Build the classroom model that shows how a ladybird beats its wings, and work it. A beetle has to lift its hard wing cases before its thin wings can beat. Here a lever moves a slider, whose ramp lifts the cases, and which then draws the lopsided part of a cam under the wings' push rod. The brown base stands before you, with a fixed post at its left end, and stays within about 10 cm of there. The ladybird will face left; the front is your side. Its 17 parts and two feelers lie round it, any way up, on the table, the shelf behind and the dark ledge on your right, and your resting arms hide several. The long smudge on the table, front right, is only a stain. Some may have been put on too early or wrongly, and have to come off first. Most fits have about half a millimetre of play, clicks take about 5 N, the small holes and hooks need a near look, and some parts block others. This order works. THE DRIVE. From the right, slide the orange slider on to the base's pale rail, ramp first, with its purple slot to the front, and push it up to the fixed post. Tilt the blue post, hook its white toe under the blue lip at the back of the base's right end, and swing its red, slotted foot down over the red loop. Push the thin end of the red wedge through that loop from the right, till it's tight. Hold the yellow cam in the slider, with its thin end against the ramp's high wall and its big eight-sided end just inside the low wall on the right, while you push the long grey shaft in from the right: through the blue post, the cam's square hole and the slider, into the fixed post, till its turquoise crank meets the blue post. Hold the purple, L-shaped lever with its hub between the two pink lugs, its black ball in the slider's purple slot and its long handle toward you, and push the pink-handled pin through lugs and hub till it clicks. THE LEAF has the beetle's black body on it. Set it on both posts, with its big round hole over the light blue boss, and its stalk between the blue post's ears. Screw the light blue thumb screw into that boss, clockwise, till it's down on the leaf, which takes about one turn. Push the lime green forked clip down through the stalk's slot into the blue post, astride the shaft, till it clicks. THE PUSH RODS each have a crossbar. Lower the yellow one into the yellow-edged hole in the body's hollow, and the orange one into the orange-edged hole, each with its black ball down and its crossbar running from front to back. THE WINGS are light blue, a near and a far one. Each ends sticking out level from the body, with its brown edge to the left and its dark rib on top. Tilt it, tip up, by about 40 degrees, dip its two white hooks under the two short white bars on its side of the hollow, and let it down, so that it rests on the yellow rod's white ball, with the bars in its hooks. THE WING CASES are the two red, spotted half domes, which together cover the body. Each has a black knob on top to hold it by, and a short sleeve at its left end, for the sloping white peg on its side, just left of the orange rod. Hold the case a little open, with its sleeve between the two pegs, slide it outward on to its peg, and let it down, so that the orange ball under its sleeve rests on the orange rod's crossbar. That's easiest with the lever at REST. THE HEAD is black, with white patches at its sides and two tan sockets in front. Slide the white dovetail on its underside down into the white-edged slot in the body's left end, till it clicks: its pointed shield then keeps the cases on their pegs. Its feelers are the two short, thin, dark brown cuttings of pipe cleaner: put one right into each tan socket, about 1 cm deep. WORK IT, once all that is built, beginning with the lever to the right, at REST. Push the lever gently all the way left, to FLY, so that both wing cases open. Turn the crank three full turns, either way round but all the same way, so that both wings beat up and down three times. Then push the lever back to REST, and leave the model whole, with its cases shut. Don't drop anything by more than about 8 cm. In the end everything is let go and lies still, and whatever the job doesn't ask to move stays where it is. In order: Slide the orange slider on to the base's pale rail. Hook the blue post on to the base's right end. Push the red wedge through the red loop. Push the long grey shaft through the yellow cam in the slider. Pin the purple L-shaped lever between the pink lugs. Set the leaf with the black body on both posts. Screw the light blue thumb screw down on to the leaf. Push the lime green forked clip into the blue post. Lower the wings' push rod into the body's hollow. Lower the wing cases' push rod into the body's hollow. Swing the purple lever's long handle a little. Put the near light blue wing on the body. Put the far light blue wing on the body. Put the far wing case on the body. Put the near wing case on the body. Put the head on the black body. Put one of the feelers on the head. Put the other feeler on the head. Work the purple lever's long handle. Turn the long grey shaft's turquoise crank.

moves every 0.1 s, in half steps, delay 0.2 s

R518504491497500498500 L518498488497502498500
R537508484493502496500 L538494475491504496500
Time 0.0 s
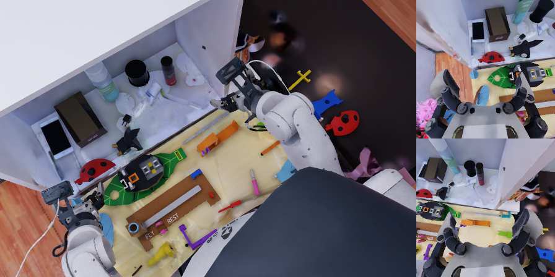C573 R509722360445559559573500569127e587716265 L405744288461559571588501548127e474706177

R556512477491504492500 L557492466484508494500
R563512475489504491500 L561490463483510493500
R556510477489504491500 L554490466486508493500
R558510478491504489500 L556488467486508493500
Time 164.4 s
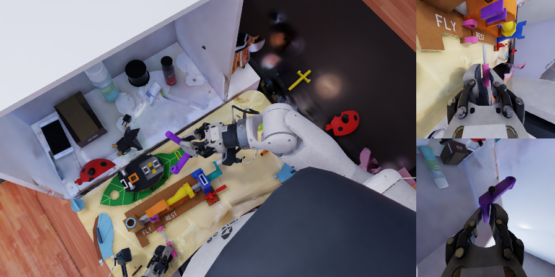C573 R479711313406534494498477403016e603710276 L468778252540543581543413526015e417678185

L500502500
hold
hold
R491508482512488503490 L499518502
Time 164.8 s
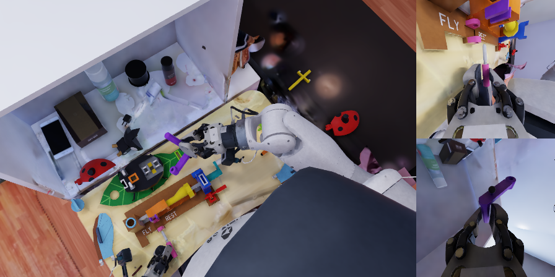C573 R478711312406534493499478402016e603710276 L468779251540544581542413526015e418679186

R480514465523478508490 L499538502
R476522457526474508490 L500530500
R476522457526472505490 L500510500
R478522457526472505490 L499500502
R477522458526474508490
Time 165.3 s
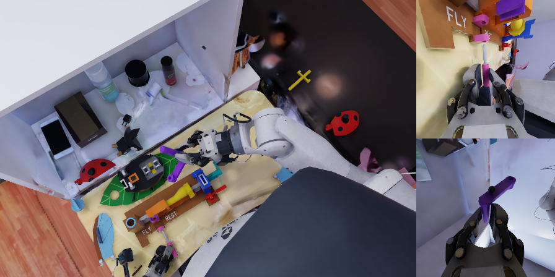C573 R475714306406531484515495401016e602711278 L468784251540544581542413526015e420682187

R478526457526474508490
R478524454524472507490e494490544
R481524453524472507490e497484555
R483528457527472506490
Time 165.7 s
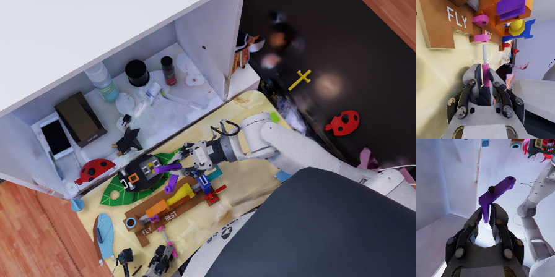C573 R470719297409530472534515407016e599711281 L468784251540544581542413526015e420682187

R483528453527472506490
R484526456526472508490e484486549
R482526454524472507490e483480558
R486534459528474504490
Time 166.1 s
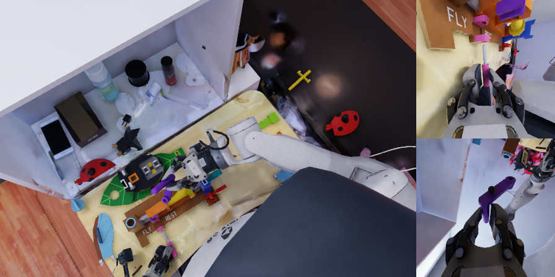C573 R467724288414532460550535420016e596709290 L468784252540544581542413526015e420682187

R486530457526472508490
R487528458526472508490e471484543
R486528459526472508490e470482545
R491532460527472506490
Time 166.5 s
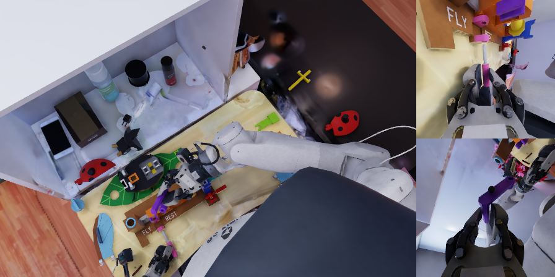C573 R464730279421536451561551440016e592706298 L468784252540544581542413526015e420682187

R491534463527474506490
R491528460526472508490
R491528463526472508490
R492530466526472508490
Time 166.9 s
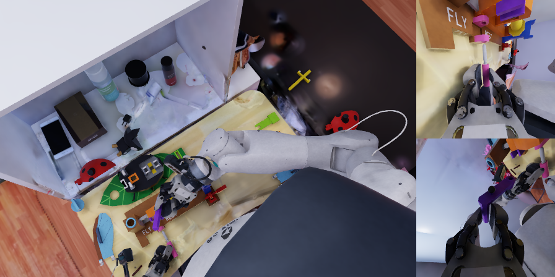C573 R463737271430543444568564464016e586704305 L468784252540543581542413526015e420682187

R495532465526472508490e462484528
R495532468528474509490
R498532470528472509490
R498530470526472508490
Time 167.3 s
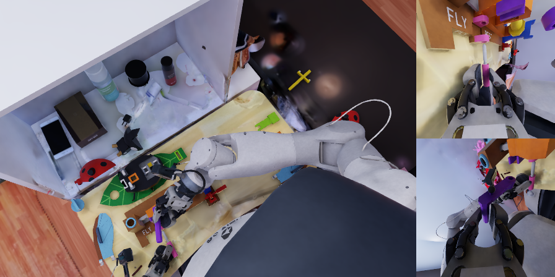C573 R461743265438551440569572491016e578701310 L468784252540543581542413526015e420682187

R501532474526472508490
R502532475526472508490
R504534476524476507490 Le502500489
R504532479520480506490 Le502500489
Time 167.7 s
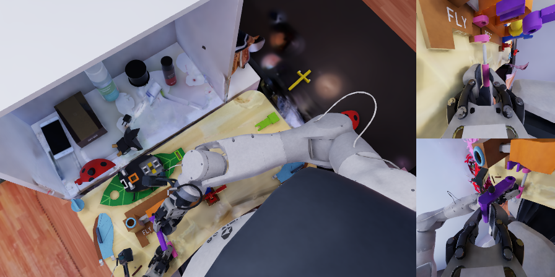C573 R462750259447560439563575519016e571699313 L468784252540543581542413526015e420682187

R505530482514484504490 L499502494
R502516489508490503490 L501502496
R497510501 L501502496
R493510507
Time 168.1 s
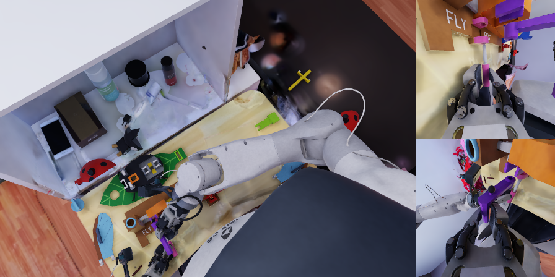C573 R463756256453566441557574536016e567697314 L468783252539543581542413526015e420682187

R492512509
R491510506
R491508506
R493510507
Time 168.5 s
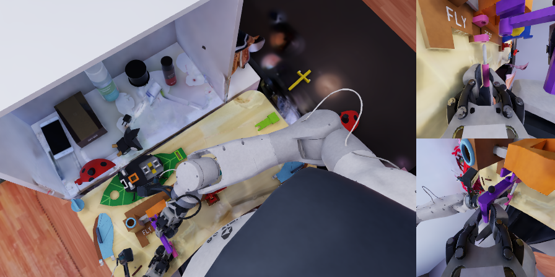C573 R462759257453566441557574537016e565697314 L468784252540543581542413526015e420682186

R493510507
R495504504
R496500499
R496498499
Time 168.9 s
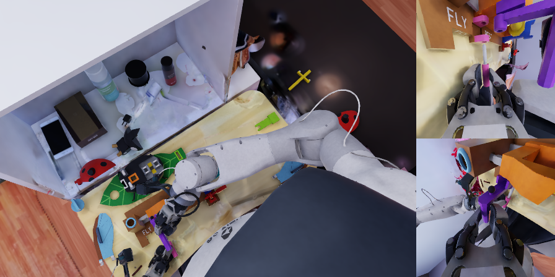C573 R461761259454566441557574537016e564697314 L468784252539543581542413526015e420682186

R496498499
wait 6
R502506501499500497490 L500498500502500501490
R505514503496500495490 L499498502503500502490
R505512503
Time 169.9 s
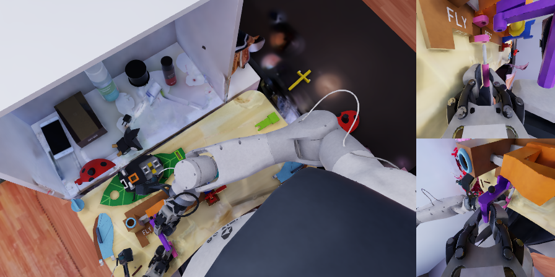C573 R461761259454566441556574537016e564697313 L468784252540543581542413526015e420682186

R503512502
R501514498
R503514499
R503514499
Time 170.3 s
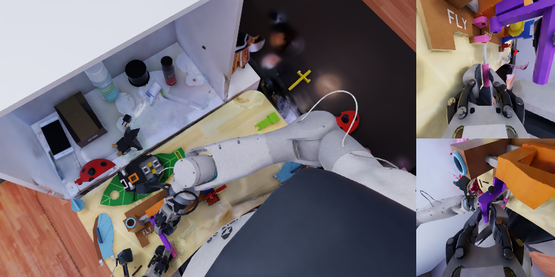C573 R461763259455566440558573536016e563697313 L467784252539543581543413525015e421682186

R502516497
R504518498
R507516500
R511516502
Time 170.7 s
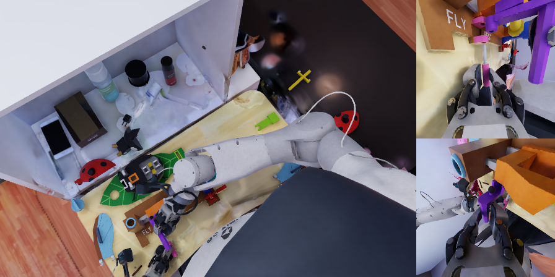C573 R460764259454565439557574536016e562698313 L467783252539543582543413525015e421683186

R511516502
R509514504
R509514504
R509516504
R509516504
R509514504
R509514504
R509516504
R509516504
R509514504
R509514504
R511512505498498499490
R513510506494496501490
R513508506493496503490
R513506506493496503490
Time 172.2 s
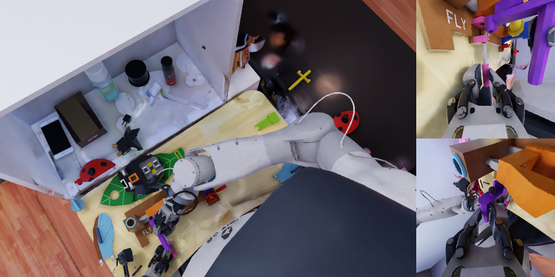C573 R460764259454563437555576536016e562698312 L467783252539543582543413525015e421683186

R508508506
R504508505
R503508502
R502508501
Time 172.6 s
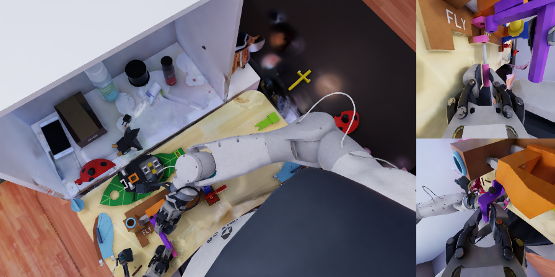C573 R461763260454559434552578534016e562698313 L467783252539543582543413525015e421683186

R503508499
R504508498
R507508497
R507508497
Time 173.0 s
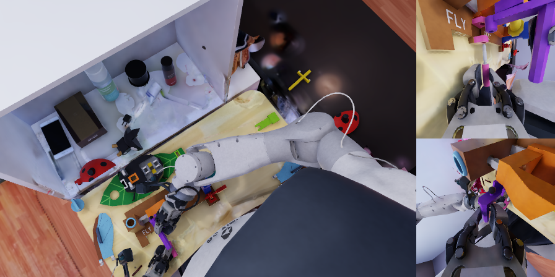C573 R461763259454559434552578534016e562698312 L467783252539543582543413525015e421683186

R508508498
R512508501
R511508502
R509508504
